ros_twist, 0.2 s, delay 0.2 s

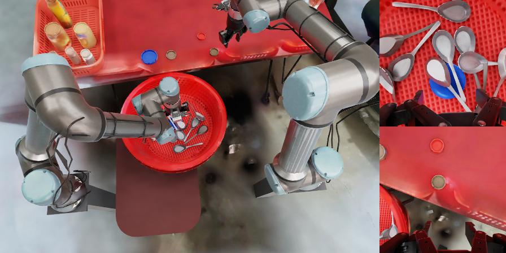R 573 -248 165, 0 -1 -100, 43 -91 1, 58. L 342 35 -79, 0 0 -100, -18 98 0, 87. Camera -151 -7 1116, 34 -2 -94, -9 -100 -1

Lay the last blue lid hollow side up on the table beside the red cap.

right_twist: {linear: {x: 0.000, y: 0.000, z: 0.000}, angular: {x: 0.00, y: 0.00, z: 0.00}}
right_gripper: {position: 0.059}
left_twist: {linear: {x: -0.002, y: 0.000, z: -0.002}, angular: {x: 0.00, y: 0.00, z: 0.00}}
left_gripper: {position: 0.086}
